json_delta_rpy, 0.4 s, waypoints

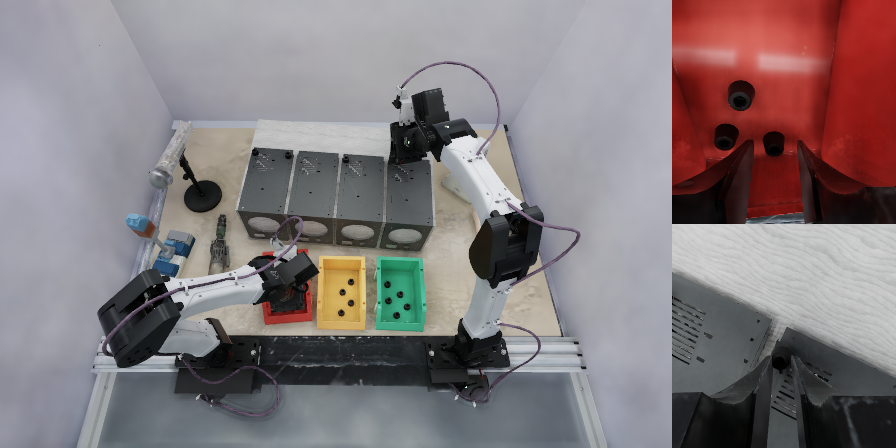R 461 -136 207, 54 35 -76, 34 -92 -18, 16. L 121 133 21, 26 -6 -96, 8 -99 8, 33. Camera -143 22 970, 47 -1 -88, 0 -100 1

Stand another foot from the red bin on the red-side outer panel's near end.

{"right": {"grip": 0.44}, "left": {"position": {"x": 0.2, "y": -0.1, "z": 0.8}, "rotation": {"roll": -0.1, "pitch": -0.1, "yaw": 0.0}, "grip": 0.13}}
